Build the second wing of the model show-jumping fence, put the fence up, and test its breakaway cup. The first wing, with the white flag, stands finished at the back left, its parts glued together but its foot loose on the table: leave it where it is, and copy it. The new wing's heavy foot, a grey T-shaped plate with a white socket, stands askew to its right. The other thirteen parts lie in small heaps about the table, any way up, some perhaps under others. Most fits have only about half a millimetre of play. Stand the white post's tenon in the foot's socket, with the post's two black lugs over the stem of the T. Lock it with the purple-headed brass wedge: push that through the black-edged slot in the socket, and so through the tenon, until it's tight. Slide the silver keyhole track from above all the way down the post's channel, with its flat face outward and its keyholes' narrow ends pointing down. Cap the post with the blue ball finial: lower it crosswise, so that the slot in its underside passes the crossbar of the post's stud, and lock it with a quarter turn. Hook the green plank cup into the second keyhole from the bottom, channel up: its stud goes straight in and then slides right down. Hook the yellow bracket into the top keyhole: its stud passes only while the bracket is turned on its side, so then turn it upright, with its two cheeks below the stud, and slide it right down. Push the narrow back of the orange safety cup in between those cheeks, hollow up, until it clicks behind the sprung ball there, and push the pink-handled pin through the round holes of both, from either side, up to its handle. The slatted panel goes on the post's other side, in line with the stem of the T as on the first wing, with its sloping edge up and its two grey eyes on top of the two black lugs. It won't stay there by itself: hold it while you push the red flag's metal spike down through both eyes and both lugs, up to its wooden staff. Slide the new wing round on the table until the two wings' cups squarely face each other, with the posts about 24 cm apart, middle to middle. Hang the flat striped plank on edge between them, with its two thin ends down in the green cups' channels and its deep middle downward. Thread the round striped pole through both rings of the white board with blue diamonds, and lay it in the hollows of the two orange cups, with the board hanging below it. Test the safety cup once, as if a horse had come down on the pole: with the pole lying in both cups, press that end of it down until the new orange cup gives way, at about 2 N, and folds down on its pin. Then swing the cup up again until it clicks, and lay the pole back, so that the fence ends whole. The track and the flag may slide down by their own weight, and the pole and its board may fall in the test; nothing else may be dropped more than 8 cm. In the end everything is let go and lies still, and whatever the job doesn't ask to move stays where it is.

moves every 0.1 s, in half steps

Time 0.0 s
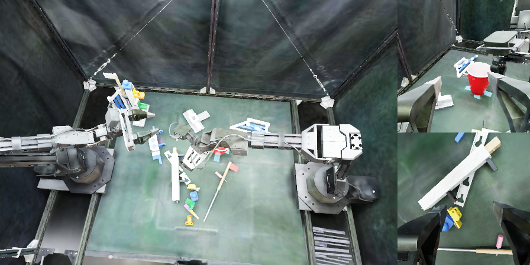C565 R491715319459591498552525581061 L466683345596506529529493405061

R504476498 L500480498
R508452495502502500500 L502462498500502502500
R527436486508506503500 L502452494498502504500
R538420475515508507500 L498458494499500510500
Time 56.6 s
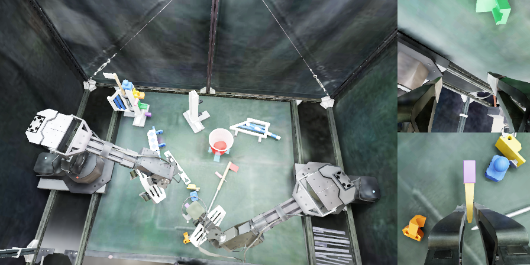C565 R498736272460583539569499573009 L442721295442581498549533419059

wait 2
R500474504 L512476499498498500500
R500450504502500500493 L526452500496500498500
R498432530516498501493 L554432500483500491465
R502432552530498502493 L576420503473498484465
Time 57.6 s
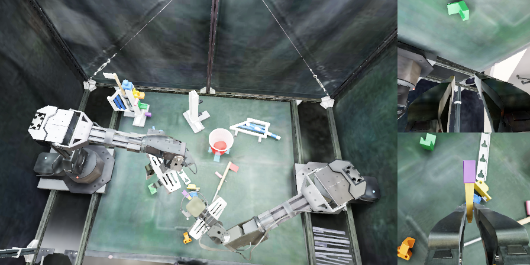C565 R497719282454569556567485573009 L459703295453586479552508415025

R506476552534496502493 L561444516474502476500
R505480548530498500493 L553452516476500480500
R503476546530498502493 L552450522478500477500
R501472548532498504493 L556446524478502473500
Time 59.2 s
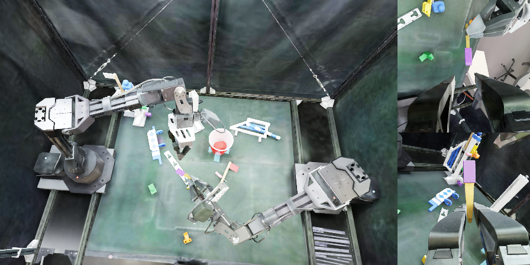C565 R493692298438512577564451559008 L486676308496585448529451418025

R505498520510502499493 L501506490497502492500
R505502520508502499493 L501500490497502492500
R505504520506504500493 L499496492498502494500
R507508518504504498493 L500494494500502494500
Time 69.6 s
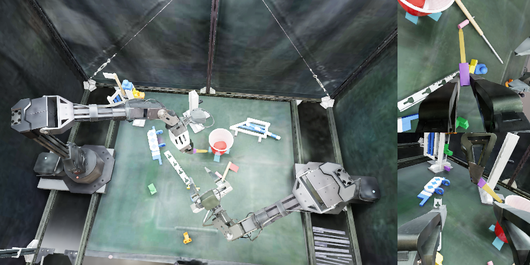C565 R500706307454515588584475548060 L495710326544585471532455417012

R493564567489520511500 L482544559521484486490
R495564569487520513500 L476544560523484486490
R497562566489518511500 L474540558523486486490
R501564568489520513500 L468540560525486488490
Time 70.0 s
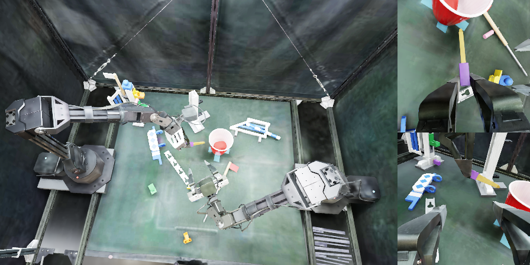C565 R500715317462518591590487541060 L493717336553584486536463414012

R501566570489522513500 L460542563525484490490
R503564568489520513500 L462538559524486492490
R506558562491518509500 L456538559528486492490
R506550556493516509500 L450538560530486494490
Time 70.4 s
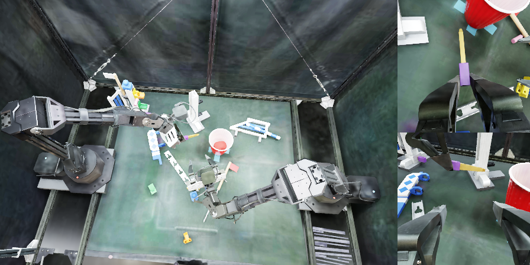C565 R501724327470521593595497531060 L487724346558581503541474413012

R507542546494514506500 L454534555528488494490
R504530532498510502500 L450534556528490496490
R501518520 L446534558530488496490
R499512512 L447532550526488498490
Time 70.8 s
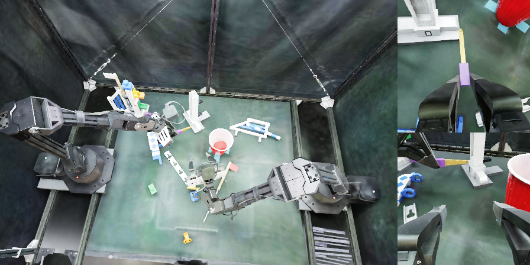C565 R501727330473522594596501528060 L480729355560577520546488412012

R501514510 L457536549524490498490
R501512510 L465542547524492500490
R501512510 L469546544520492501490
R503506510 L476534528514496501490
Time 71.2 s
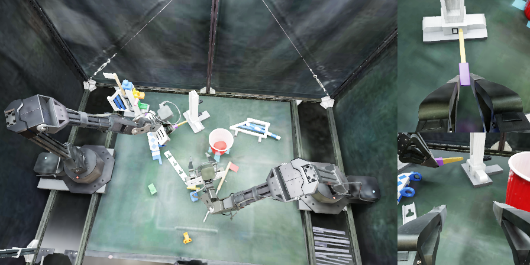C565 R501728330474522594596500527060 L476734363560572533550499413012

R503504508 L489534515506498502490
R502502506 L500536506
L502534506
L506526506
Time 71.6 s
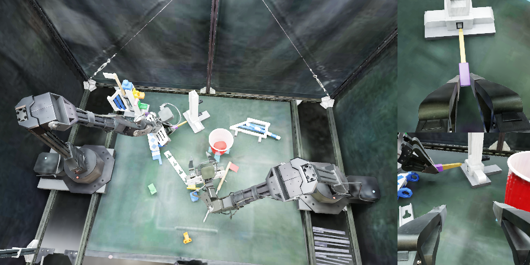C565 R502728331475522594597500526060 L476739365559573535550501413012

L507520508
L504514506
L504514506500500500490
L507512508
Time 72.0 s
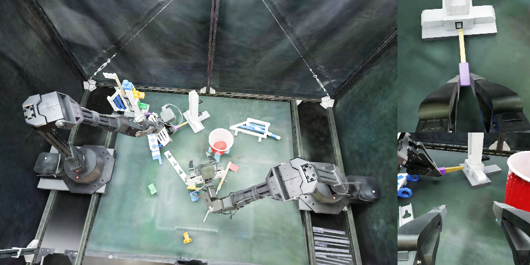C565 R502728331475522594597500526060 L477741365559573535550501413012

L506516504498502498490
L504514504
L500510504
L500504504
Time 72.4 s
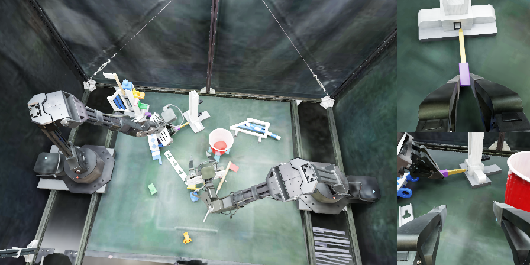C565 R502728331475522594597500526060 L478743366560572533549500413012

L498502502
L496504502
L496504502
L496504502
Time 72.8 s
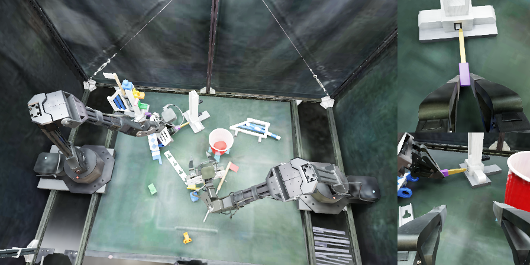C565 R502728331475522594597500526060 L478743366560572534549500413012

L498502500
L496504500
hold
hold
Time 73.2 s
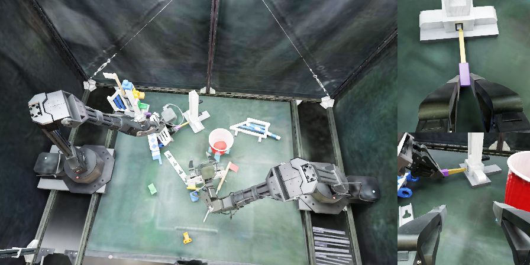C565 R502728331475522594597500526060 L478743366561572534549500413012

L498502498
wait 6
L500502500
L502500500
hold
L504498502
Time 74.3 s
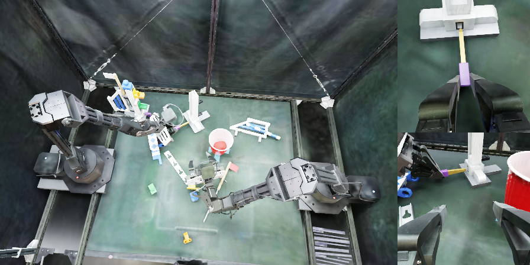C565 R502728331475522594597500526060 L478743366560572534549499413012

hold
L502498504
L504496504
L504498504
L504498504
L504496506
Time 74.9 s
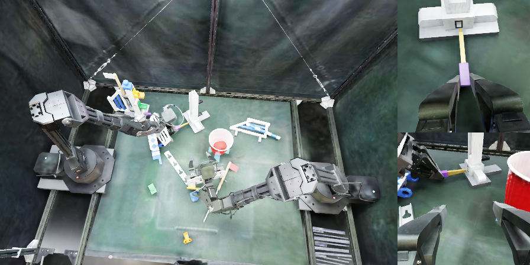C565 R502728331475522594597500526060 L478743366560573533549500413012

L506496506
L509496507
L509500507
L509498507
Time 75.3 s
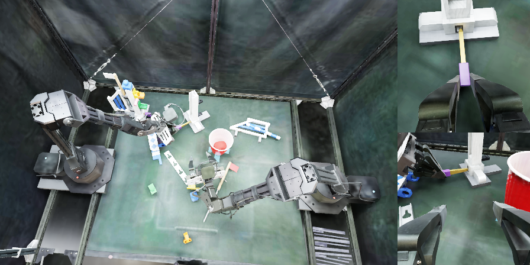C565 R502728331475522594597500526060 L479743367560573533549500413012

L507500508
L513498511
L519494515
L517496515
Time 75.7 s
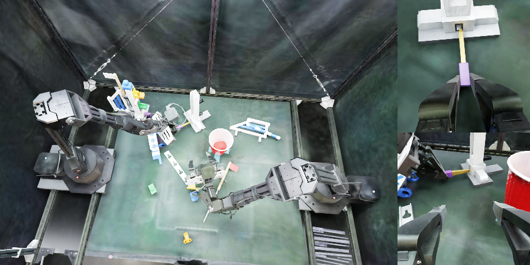C565 R502728331475522594597500526060 L481744367560573533549499413012

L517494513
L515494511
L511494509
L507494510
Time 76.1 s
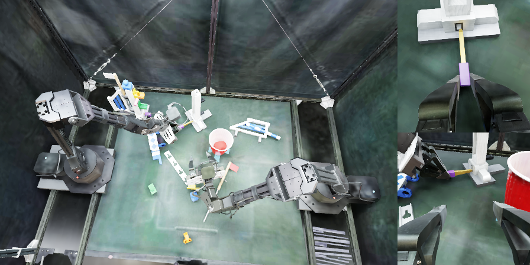C565 R502728331475522594597500526060 L482744368559573533549499413012

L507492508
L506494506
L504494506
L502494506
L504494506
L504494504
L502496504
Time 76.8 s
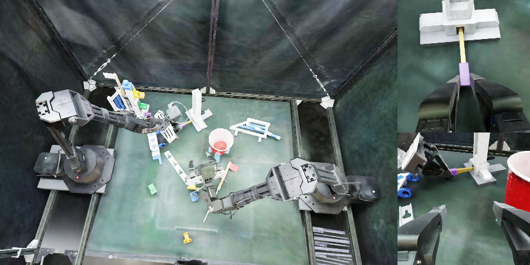C565 R502728331475522594597500526060 L483743369560572534549499413012

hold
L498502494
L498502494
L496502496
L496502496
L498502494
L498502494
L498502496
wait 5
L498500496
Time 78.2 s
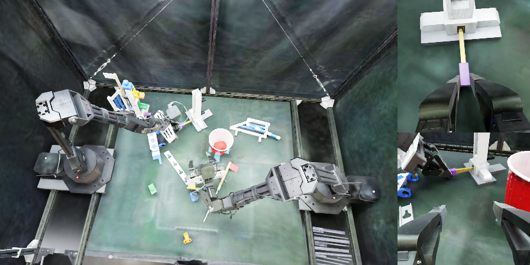C565 R502728331475522594597500526060 L483743369560573534549499413012

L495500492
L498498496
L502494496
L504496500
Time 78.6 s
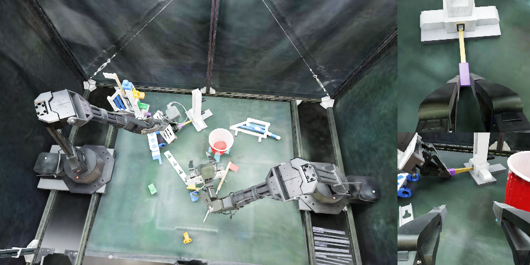C565 R502728331475522594597500526060 L482743369560573534550499413012

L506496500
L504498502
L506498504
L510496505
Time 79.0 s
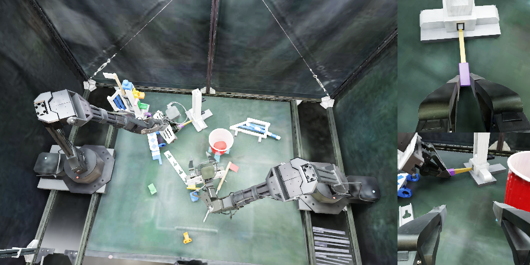C565 R502728331475522594597500526060 L482743369560573534550499413012

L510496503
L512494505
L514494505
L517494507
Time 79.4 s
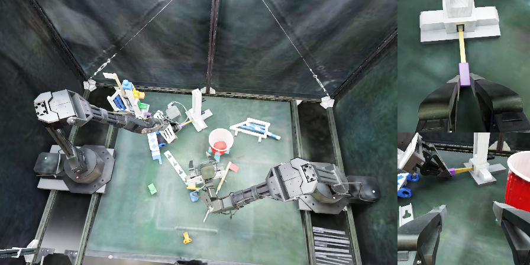C565 R502728331475522594597500526060 L482743369560573534549500413012

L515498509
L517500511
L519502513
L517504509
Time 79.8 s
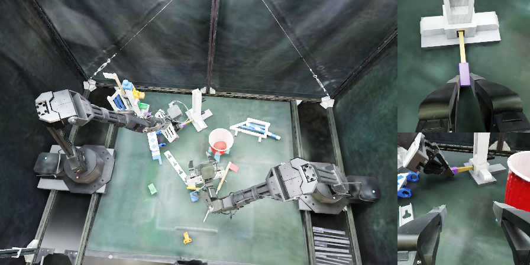C565 R502728331475522594597500526060 L484742370560573534549500413012

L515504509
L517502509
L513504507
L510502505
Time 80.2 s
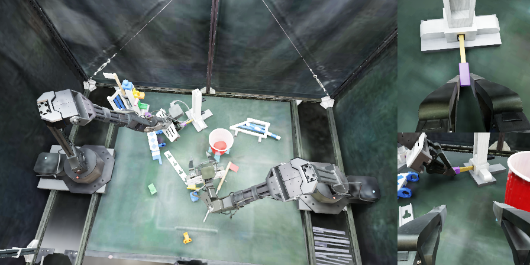C565 R502728331475522594597500526060 L485742370560572534549500413012

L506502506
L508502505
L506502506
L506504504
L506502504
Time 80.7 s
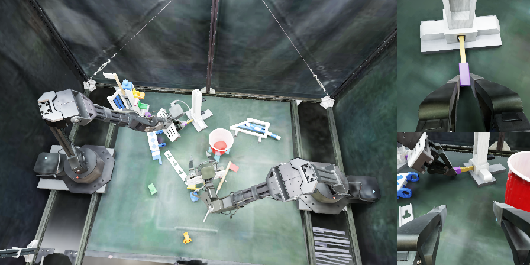C565 R502728331475522594597500526060 L486743371560573534549500413012

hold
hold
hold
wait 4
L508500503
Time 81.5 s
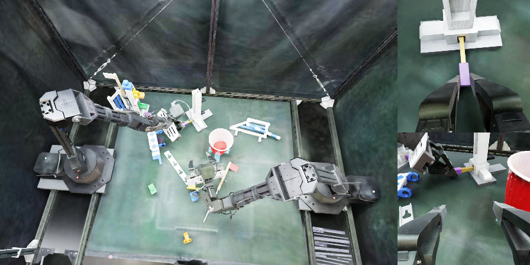C565 R502728331475522594597500526060 L486743371560572534549499413012

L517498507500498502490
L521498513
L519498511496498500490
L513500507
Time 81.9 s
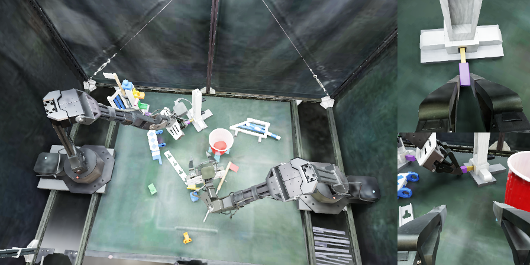C565 R502728331475522594597500526060 L489743373560573534550499413012

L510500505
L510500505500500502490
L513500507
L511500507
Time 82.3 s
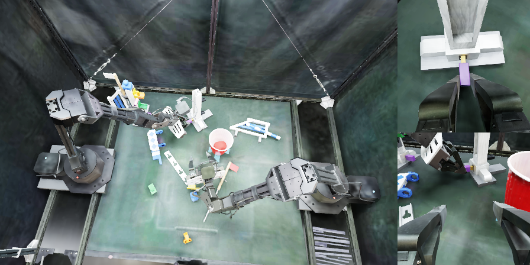C565 R502728331475522594597500526060 L492743374559573534550499414012

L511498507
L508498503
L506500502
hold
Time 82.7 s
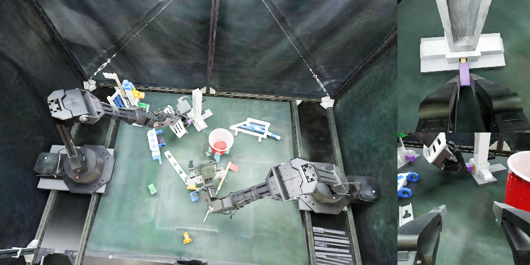C565 R502728331475522594597500526060 L493743375559573534550499414012

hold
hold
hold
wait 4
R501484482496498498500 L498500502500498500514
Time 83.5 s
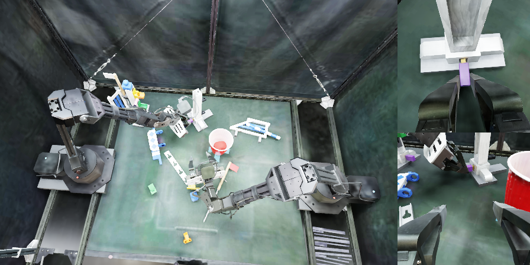C565 R502728331475522594597499526060 L493743375559573534551499414012

R506468468496498496500 L500500500500500500514
R490462471483494493480 L496496498498500500511
R474466478471490488480 L492490495
R464472495465488486487 L485480491
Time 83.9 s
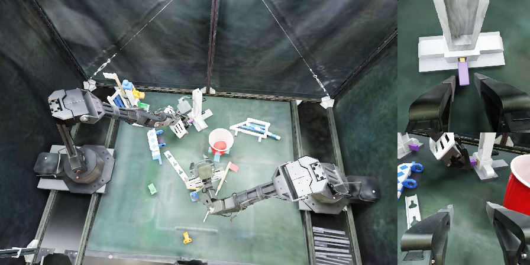C565 R500725327473534590595494530042 L493743374559574533550499413024

R456472503463486489500 L481470491
R454478507461486491500 L475466488
R454480501461486491500 L473468484
R456486495463488493500 L487450481498502498500
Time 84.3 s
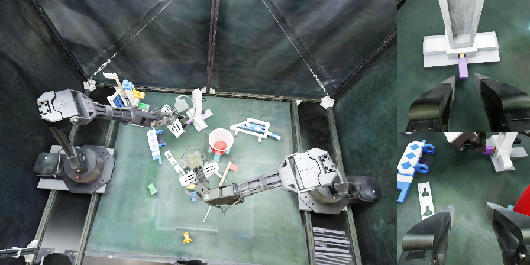C565 R494725327471556578591491540040 L490738373559574533550498413024

R459488489465488492500 L500432478496504496500
R467486488474492498500 L505438482496504494500
R469482488476492500500 L505430486496504496536
R469478488476492498500 L503418488498504498536
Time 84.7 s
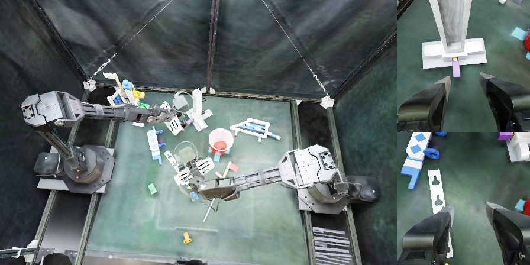C565 R489726325471569566588491547040 L490728370561574529548494413046

R469478486474492498500 L503408490500504498523
R469476484472492498500 L494408498504504502500
R471478482472492498500 L488408505504504504500
R471480480474490498500 L485410509504500504500
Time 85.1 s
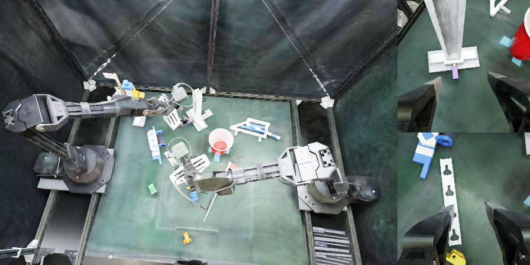C565 R486725321472580553584494554040 L490714369560575528546496411060

R467496484476490500500 L481414517504498504500
R465516486478490500500 L476414528504498506500
R465530492480492497500 L474418532503498508500
R470540504486496501500 L474416536503500510500
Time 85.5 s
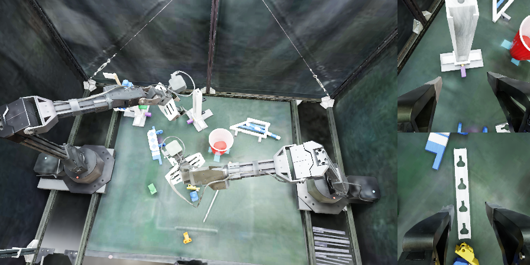C565 R482728319472587541581498559040 L487701373556578529546500411060

R475542512492498503500 L474416534501504510500
R479540514 L476422530499506508500
R483520509 L478416524496512506500
R486506505 L481412517496518506500
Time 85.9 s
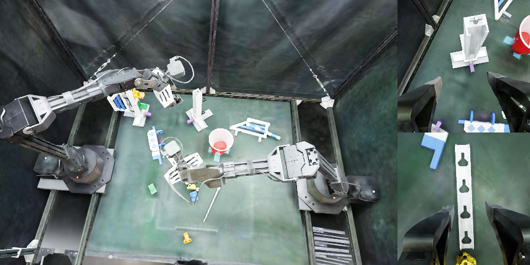C565 R480735321472588539580499559040 L483688378552582525540502408060

R488496503 L483420513496518504500
R488496503 L484428507496518502500
R492496505 L486438501496520500500
R496500502 L488446501496518498500
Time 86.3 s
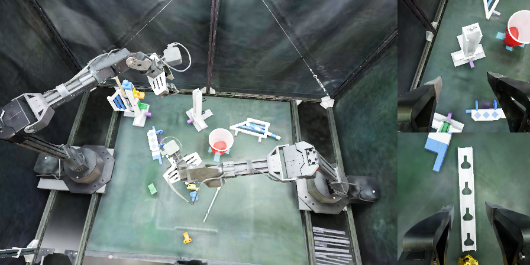C565 R479735321471587539580500559040 L481676379553583517527502404060

R496498502 L490456501496514498500
L494468500498510498500
L494474500498508500500
L496480500498508500500
